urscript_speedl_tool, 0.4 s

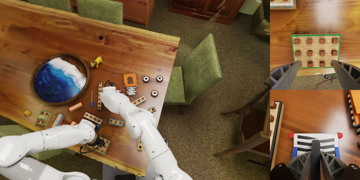R -161 1253 526, -3 91 41, 100 0 8, 14. L -246 1186 183, 1 100 1, 91 0 -42, 57. Camera 1285, -1 91 41, 100 1 0

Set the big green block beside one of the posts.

speedl(in_tool([-0.001, 0.000, -0.001, 0.00, 0.00, 0.00]), a=5) # right
rq_move(255) # right
speedl(in_tool([-0.004, 0.004, 0.041, 0.00, 0.00, 0.00]), a=5) # left
rq_move(74) # left
